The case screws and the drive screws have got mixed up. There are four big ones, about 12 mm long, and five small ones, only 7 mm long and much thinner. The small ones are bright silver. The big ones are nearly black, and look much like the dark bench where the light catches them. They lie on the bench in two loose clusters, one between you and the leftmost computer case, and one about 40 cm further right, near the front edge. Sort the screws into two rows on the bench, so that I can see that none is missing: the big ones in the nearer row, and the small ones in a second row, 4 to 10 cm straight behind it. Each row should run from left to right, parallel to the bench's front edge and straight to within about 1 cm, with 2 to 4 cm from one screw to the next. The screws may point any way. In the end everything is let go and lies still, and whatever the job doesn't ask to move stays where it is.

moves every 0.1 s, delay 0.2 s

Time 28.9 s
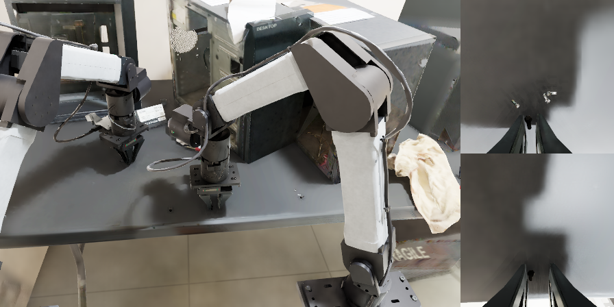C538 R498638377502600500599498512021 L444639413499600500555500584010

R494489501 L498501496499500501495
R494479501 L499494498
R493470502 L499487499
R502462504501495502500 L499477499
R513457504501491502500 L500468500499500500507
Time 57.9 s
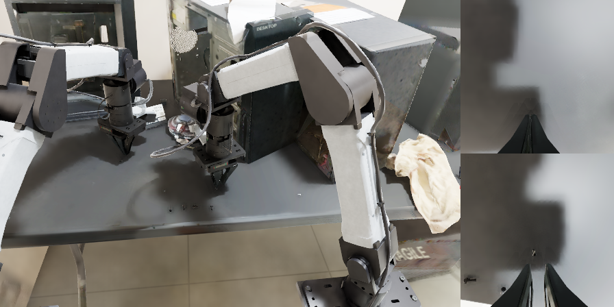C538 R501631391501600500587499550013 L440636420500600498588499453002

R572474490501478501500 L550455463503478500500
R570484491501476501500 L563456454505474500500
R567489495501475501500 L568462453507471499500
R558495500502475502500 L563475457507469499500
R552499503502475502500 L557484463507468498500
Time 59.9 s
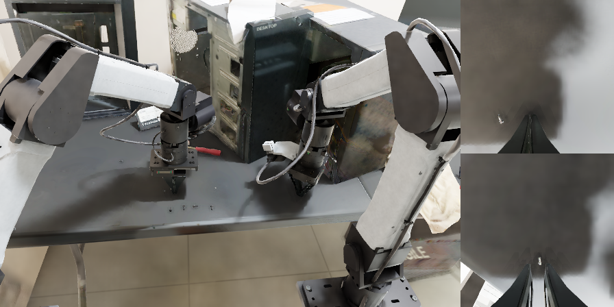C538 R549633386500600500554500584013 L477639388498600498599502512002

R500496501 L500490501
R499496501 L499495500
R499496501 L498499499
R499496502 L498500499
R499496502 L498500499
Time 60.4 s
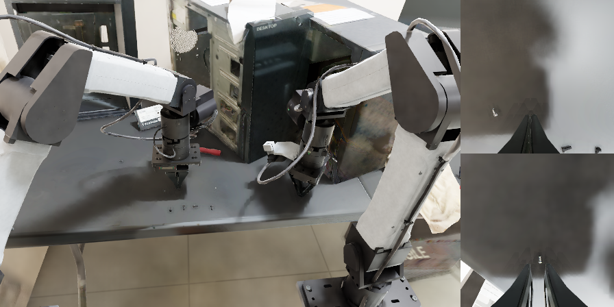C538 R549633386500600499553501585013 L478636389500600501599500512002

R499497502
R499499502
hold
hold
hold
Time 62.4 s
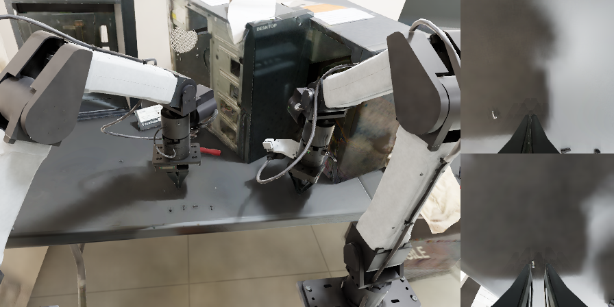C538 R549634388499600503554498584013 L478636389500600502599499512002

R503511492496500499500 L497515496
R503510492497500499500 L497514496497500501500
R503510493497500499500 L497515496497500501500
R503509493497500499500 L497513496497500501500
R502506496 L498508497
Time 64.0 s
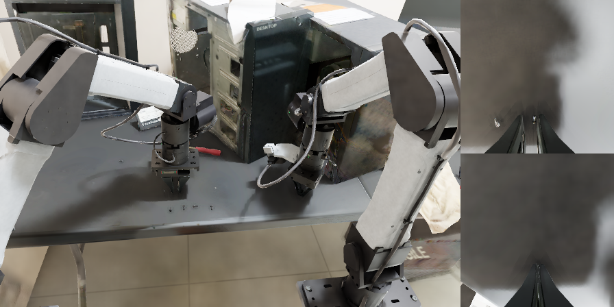C538 R550636387500600502554498584002 L477638389498600500599502512014

R498469502 L490463504500481499500
R488463504502506501500 L477464509500470499500
R479459502503513501500 L467463516501461499500
R460462497504521501500 L455464524502454499500
R445467492504528501500 L451464528503451499500
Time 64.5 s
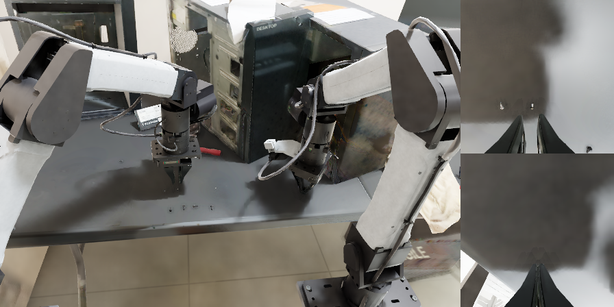C538 R548630386501600497556502583002 L474632391498600498595503532014

R431476492503534501500 L450468528503450499500
R425481496503539501500 L450472528504450499500
R422490505503542501500 L452479525503451499500
R422497511502543500500 L454485523502452499500
R428501516503541501500 L460491521502456499500
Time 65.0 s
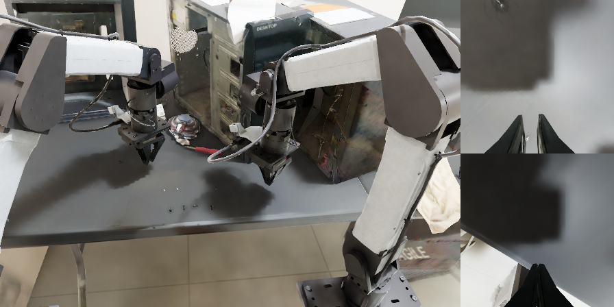C538 R521623383501600498577501564002 L454628404498600499559502580014

R433504519504539501500 L465498519501459500500
R447507517504534501500 L473506513499465500500
R456509516504530501500 L479509512500469500500
R470510513503524501500 L486508509501475500500
R478509511504519502500 L490507508502479500500
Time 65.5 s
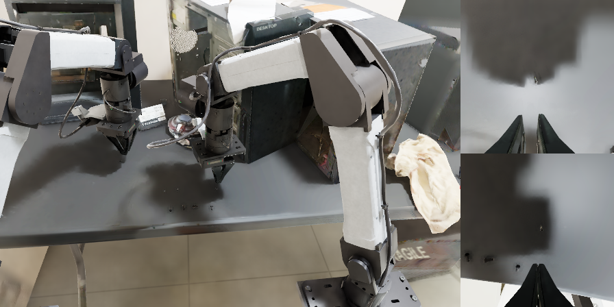C538 R496629388502600498595499530002 L441631411498600498516502599014

R485508510504513503500 L494509505501485500500
R488508510505508503500 L495513501500490500500
R490504509505505503500 L495510499499494500500
R492502507504503502500 L495505499499496500500
R494500505504503502500 L495499500500497500500
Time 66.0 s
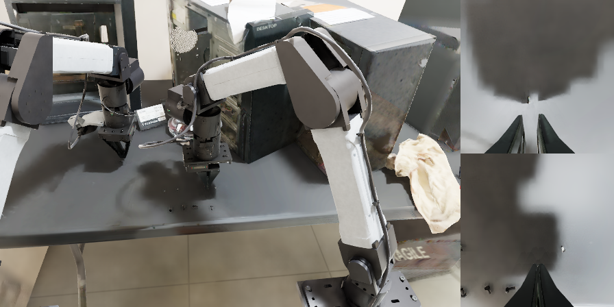C538 R493635389501600497599499515002 L440635413499600500500500600014

R494498505504502501500 L495497500
R495498505503502501500 L495497499
R494497505503501501500 L494497498
R495497505503501501500 L495497498
R495497505503501501500 L497497498
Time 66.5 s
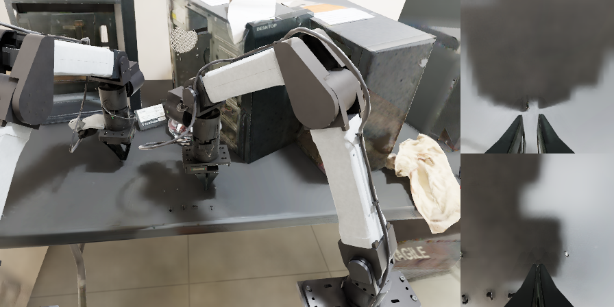C538 R492635389501600498599499514002 L439636414499600501499499600014

R497497505 L499497497
R498497505 L500497497
R499497504 L500497498
R499498503 L501497499
L501497500
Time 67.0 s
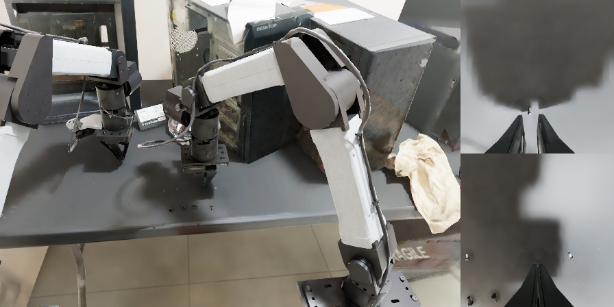C538 R491635390500600500599500513002 L438636413499600500497500600014

L501497500
L501497501
L501497501
L501497501
L501497501
L501497501
L501497501
L500498501
L500498501
L500498501
L500498501
L500498501
L501498501
L502499501
R500503500 L502503501
R500506500 L501506501
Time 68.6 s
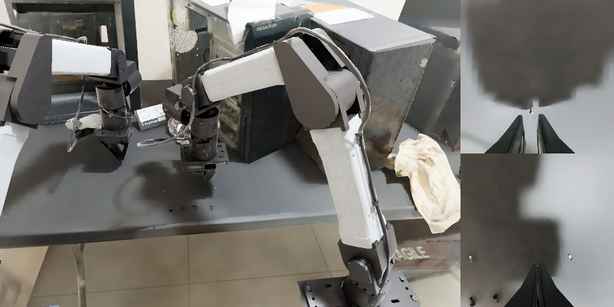C538 R491635391500600500599500513002 L438635413499600499497500600014

R500508500 L500508501
R500509500 L500510501
R501509499 L500510501
R502510498 L500511501
R503510497 L500511501
R504512496 L500512500
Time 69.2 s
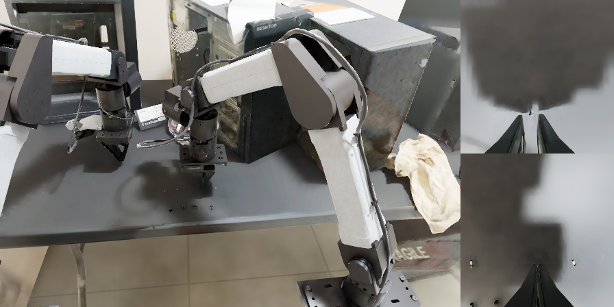C538 R490636391499600501599501513002 L438636413499600500497500600014

R504510496 L501510501
R504509496 L500510501
R505507496 L500508500
R505506496 L500509500
R505506496 L500509500
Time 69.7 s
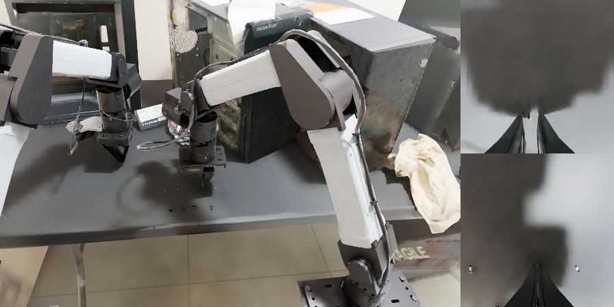C538 R490637392499600501599501513002 L438637414499600501497499600014

R505506496 L500509500
R504505496 L500508499
R503503498 L500508498
R503503498 L499507498
R503503498 L499507499
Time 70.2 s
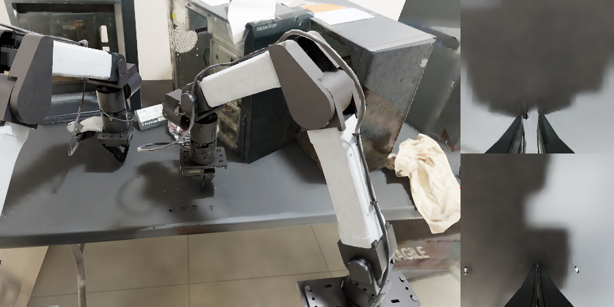C538 R490638391500600501599500513002 L438638414499600501497499600014

R502503497 L500506499
R502503497 L500505499
R502503497 L500503499
R503503498
R503503498
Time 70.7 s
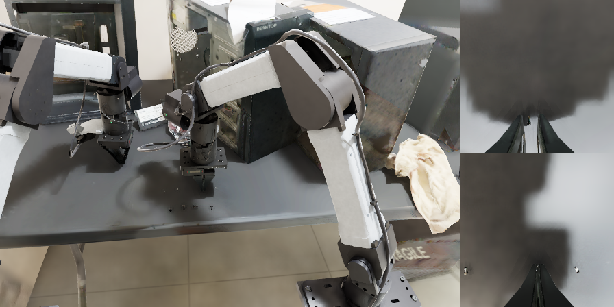C538 R490638391500600501599500513002 L438639414499600500497500600014

R503503498499500499514 L500501500500500500495
R503503498499500499512 L500501500500500500495
R502502498499500499507 L500501499499500500495
R503502497 L500501499499500500495
R502495498 L500500498499500500495
R501488500
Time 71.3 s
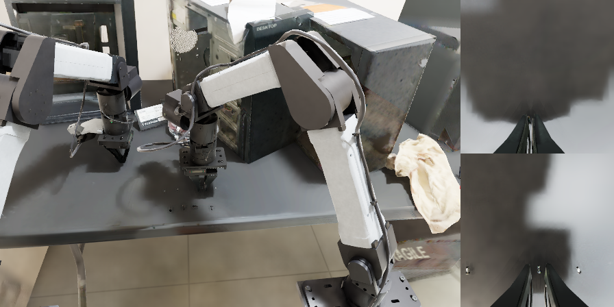C538 R490638391499600501599501513014 L438639414499600501497499600002

R501479500 L500494500
R500470501 L500487501
R505463499501500501540 L501478501499500500507
R513460496501500501540 L501469502
R529458488501499501528 L511463497501513500500
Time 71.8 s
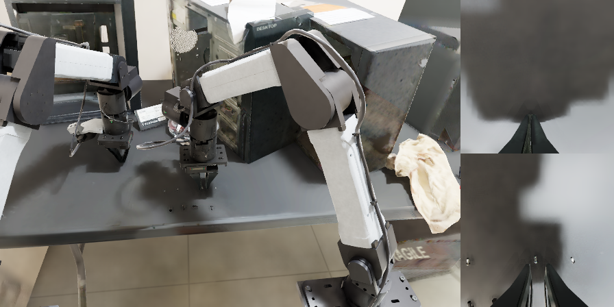C538 R491635390501600499599499513032 L438638414498600499497501600001

R543458483502499502507 L520460490500526500500
R558463480 L542463479500543500500
R563468481 L559463472502555499500
R564474486 L572468466503563498500
R563479490502498502500 L576471464504566497500
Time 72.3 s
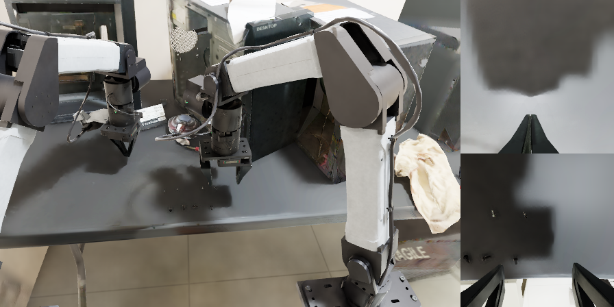C538 R508624383502600499599499512060 L448631409497600496527505596001

R560483495502497501500 L570480465503564497500
R556485499502496501500 L564489467503562498500
R548487501502495501500 L551496474503554498500
R543488502502495501500 L542503481503549498500
R533489502502494501500 L528509491503539497500
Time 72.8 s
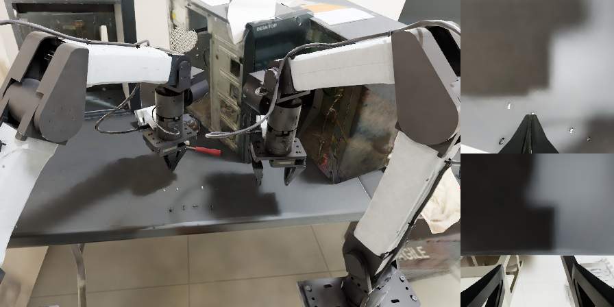C538 R533620380501600499600499509060 L477629392497600497587504549001

R526490502502494501500 L518515497503532498500
R517491501502495501500 L509518502502521498500
R511492500502496501500 L506517505503513498500
R505492500502496501500 L505509507503507498500
R503492500502497501500 L505502507504504497500
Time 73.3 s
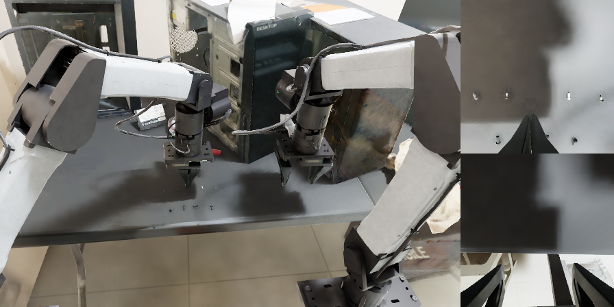C538 R543620380500600499599500511060 L483635388497600497599503516001

R501491500 L505498507504503497500
R501491500 L504497506503503498500
R501491500 L504495506503503498500
R501491500 L504495506503502498500
R501492501 L504495506503502498500
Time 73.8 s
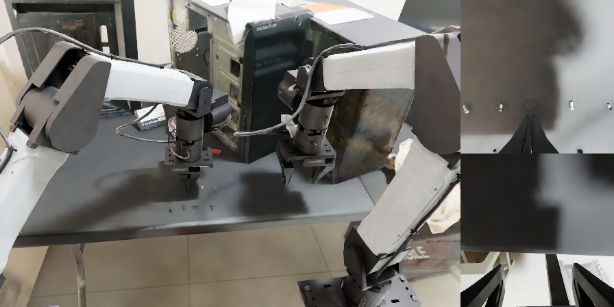C538 R543619380500600499599500513060 L484637388497600497599503514001

R501494501 L504495505503501498500
R500497502 L503495504
R499498502 L502495503
R499498503 L501495502
R499498503 L500495501
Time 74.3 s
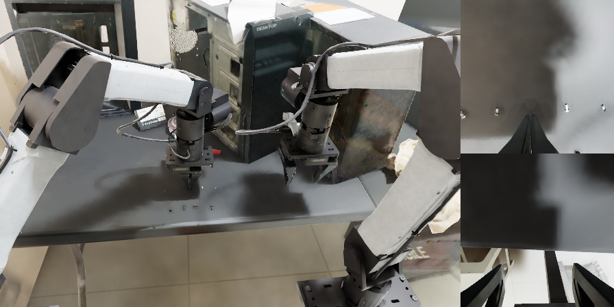C538 R544618380500600500599500514060 L484637389499600499599501512001

R499498503 L500495501
R499498502 L500495501
L500495501
L500495501
L500495500
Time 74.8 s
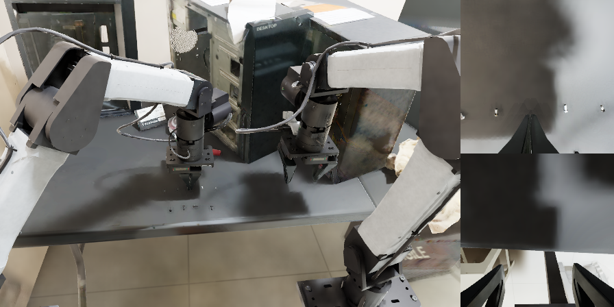C538 R544617380500600501599500514060 L485637389499600499599501512001

L500496501
L500497500
hold
hold
hold
L499504500
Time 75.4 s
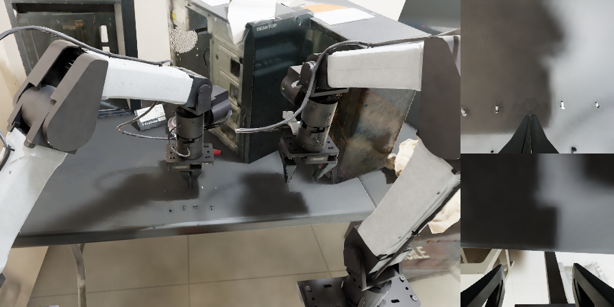C538 R544617380500600501599500514060 L485635389500600500599500512001

L499507501
L499507500
L499509500
L498511499
L497513498
L497514498
L498514498
L498513498
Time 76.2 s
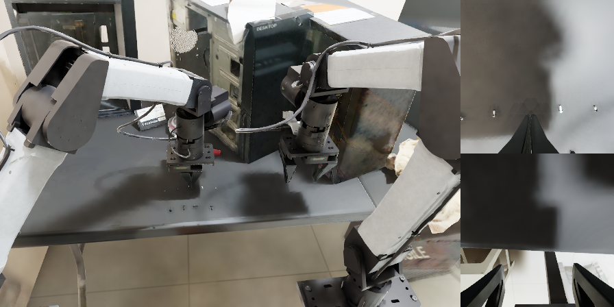C538 R544617380500600501599500514060 L485637390500600501599499512001

L498513498
L497512497
L497511498
L497511498
L497511497
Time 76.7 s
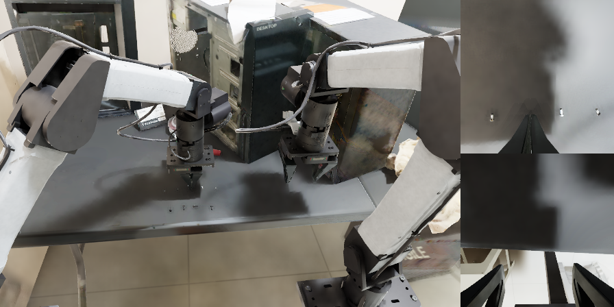C538 R544617380500600501599500514060 L485637390501600502599499512001

L497510497
L498509497
L498507498
L499506499
L499506499
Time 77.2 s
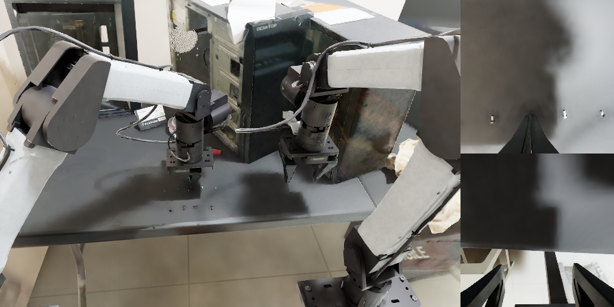C538 R544617380500600501599500514060 L485638390501600501599499512001

L499505499
L500503499
L500503499499500501514
L499502500499500501513
L500502500499500500509
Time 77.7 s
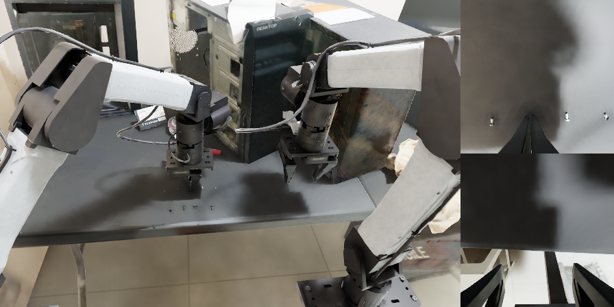C538 R544617380500600501599500514060 L484639389499600501599501512005

L503502501
L506495502
L506488503
L505479502
L502470500
